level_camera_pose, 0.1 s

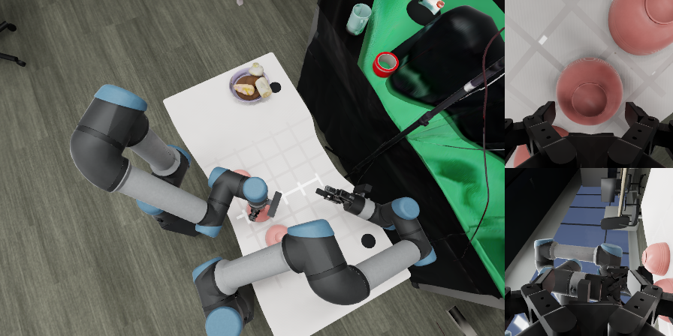R 251 1071 222, -91 -17 37, -14 98 10, 85. L 18 1181 181, 5 100 -3, -36 -1 -93, 82. Camera 1267, -1 96 28, 100 1 0
R563768305409483537486598510085 L504795295505600497464499407082

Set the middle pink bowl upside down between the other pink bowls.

L505780295505600497464499407085
